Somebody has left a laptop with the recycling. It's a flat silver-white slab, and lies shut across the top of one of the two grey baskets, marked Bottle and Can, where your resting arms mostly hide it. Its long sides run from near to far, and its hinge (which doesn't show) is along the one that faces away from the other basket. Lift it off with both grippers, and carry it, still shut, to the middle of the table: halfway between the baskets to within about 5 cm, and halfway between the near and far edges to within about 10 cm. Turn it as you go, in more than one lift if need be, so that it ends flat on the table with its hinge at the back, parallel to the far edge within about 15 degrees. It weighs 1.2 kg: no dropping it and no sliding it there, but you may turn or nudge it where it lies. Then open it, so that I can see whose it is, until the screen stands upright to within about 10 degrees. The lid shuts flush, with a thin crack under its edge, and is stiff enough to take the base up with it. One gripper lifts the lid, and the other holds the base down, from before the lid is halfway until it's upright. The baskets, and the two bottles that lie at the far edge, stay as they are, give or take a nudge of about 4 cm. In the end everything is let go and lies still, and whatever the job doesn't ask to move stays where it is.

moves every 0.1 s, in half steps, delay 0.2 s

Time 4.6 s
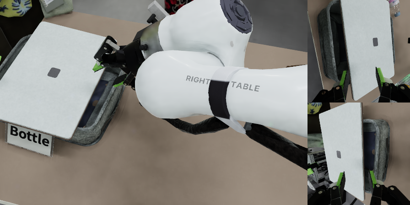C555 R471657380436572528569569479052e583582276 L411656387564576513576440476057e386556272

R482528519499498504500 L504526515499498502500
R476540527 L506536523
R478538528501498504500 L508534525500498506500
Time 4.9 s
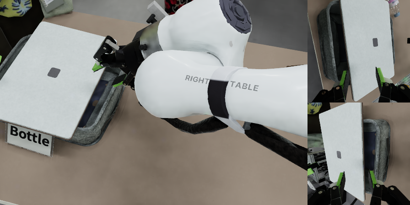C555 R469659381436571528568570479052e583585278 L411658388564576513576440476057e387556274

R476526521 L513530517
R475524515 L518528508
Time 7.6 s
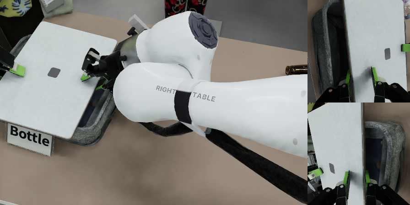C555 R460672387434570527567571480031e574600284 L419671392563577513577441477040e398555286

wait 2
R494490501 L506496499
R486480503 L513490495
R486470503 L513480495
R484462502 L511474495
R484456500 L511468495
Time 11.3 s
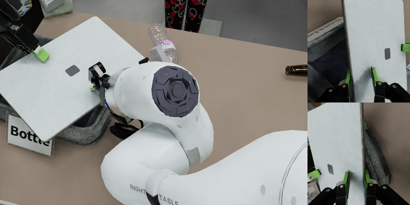C555 R469666372462573557546568443032e559579254 L437664399559578477553442438040e423563308

R519472487507518502490 L560492478495522497490
R523470486507520502490 L566492477497524497490
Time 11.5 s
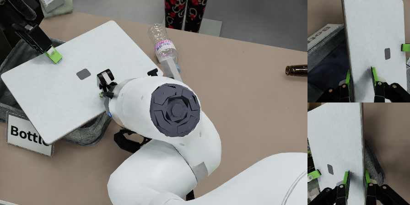C555 R474666368467573560541568439032e557577248 L444664398556578472548442434040e425565309

R528472480507522502490 L574494475495524497490
R528472482505520503490 L573496471493524498490
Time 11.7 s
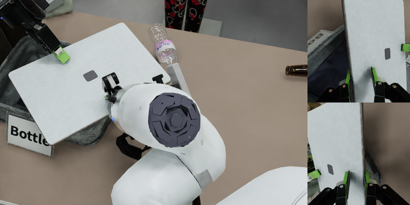C555 R479666365473573563536568436032e555575241 L452664397554578467541442430040e428566310

R528470487505520503490 L572492473495524497490
R529470486507520502490 L574490473495524497490
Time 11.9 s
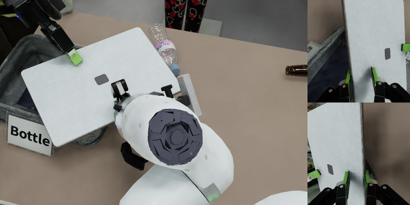C555 R482666362477573564533568434032e554574236 L456664396552578464538442428040e430567311

R529472486507520502490 L575494470495524497490
R529472486507520502490 L573494469495524497490
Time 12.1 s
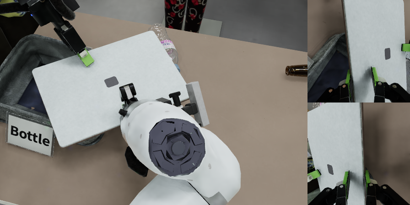C555 R487665359482573565527568432032e553574231 L464664395549578460532442425040e432568312

R532470488507520502490 L574492468496524499490
R514468498507512502490 L547490473496516499490
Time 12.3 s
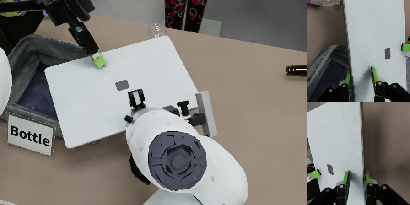C555 R492666356488573567521568429032e552574224 L473664393545577456524442423040e435570313

R515470500507510502490 L545492474494514500490
R520470499507514502490 L555492471495516497490
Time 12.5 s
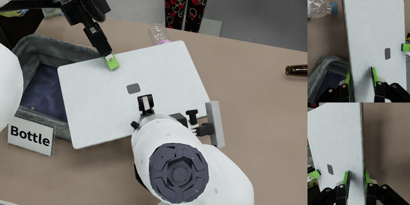C555 R495666354492573567518568429032e552574221 L478664392543578454521442422040e437571313

R536470489507520502490 L578492465495524497490
R518472497507512502490 L552494470494516500490
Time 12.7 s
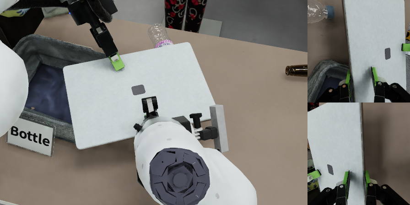C555 R499666351496573568514568428032e551574216 L484664391540577451516442420040e439573314

R516470504507510502490 L544492472494514500490
R521468503507512502490 L553490472496516499490
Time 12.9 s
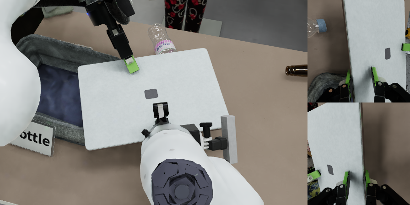C555 R503666349499573568511568427032e551574213 L489665390538577449512441420040e441574314

R537470492507518502490 L575490464496522499490
R518472499507510502490 L547494467494514500490
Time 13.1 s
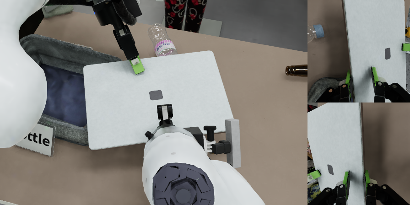C555 R507666347503573568506568427032e551575209 L495664388535577447507442419040e444576315

R514472507507508502490 L540494471494512500490
R520472505507510502490 L548494471494516500490
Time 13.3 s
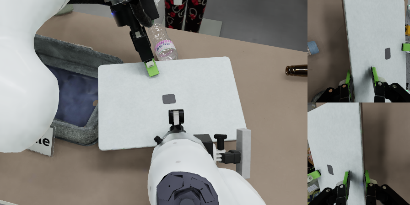C555 R510666345506573568504567426032e551575207 L500665387533577446505441419040e445577316

R536476497507516502490 L572498465494520500490
R538484494506516500490 L571506461494520501490
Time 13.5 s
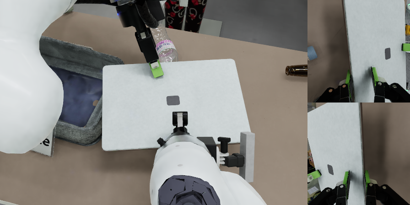C555 R512666345508573567501568426032e551576204 L504665386532577445501441419040e447580317

R531484500506512500490 L561506464494518500490
R526482506506510500490 L552504468496516499490
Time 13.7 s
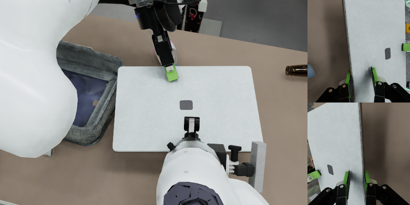C555 R518667342513574566496567426032e551577201 L512667384527577442496441419040e450583318

R530490505507510502490 L556510467494516501490
R530494505509512502490 L556516467494516501490
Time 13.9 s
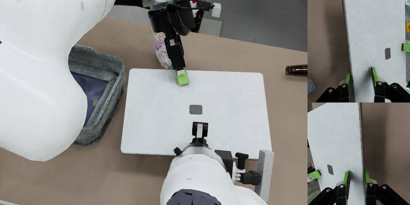C555 R522669339517574565492567426032e550578198 L519669382524577441491441420040e453587320

R523492509509508502490 L544512470494514501490
R521496509508508500490 L538516470494512500490
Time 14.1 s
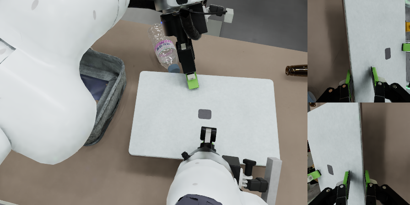C555 R527672337520574564488567427031e550580196 L525671380521577440488441420040e456592321

R518496512507506502490 L536518472496512499490
R514494515506506500490 L528514474496510501490
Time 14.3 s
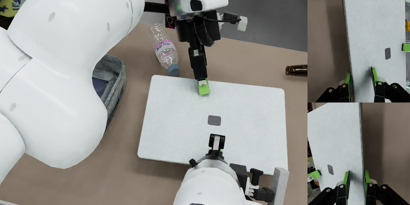C555 R528673337522574564487567427031e549581195 L528673379520577439486440421040e457594322

R512498515506504500490 L525518475496508501490
R507494521509502502490 L515514480496506501490
